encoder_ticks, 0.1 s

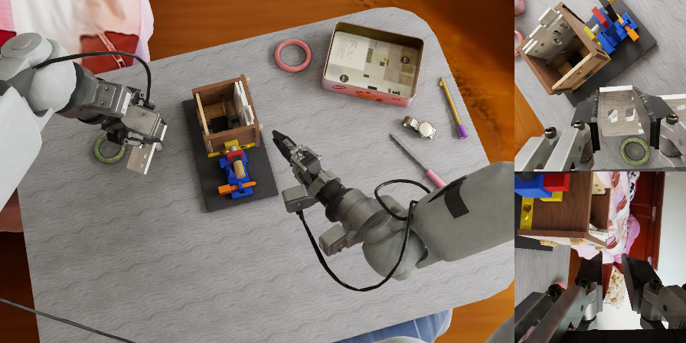R joints -147 -45 63 123 26 -41 54, 502 -83 224, 90 37 -25, 23 10 97, 20. L joints 120 57 -72 -80 -47 -15 57, 544 122 287, 3 -38 -92, -81 54 -25, 27. Camera 106 63 1254, 31 -9 -95, -26 -97 0
372,1538,2765,3448,2340,1585,2661,20,3414,2694,1230,1132,1515,1873,2693,27

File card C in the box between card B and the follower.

385,1521,2745,3447,2369,1594,2687,19,3428,2703,1219,1174,1460,1873,2713,0
